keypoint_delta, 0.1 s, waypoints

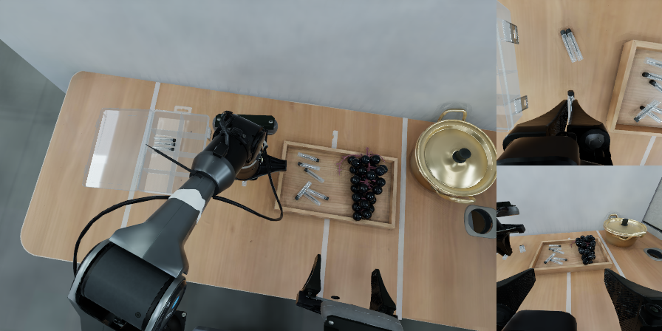R 171 619 -16, 19 39 90, 97 5 -23, 99. L -11 691 178, 1 100 1, 100 -1 -4, 8. Camera 750, 0 96 27, 100 0 0

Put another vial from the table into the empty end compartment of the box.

R500500500 L499491500495500500507500500
